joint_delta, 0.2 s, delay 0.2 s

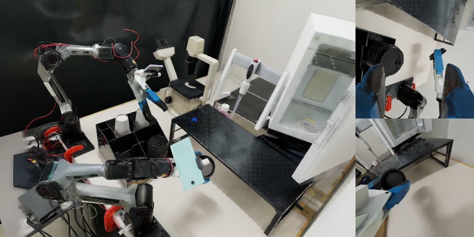R joints -38 15 -15 41 39 118, 247 -315 165, 90 -20 -38, -35 -85 -39, 84. L joints -18 77 -67 -51 59 117, 245 -33 239, 17 -77 -62, 20 -59 78, 96. Camera -299 -654 847, 59 54 -60, 74 -67 12

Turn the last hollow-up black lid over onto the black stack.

R604590446776589379495 L661416699246514425501
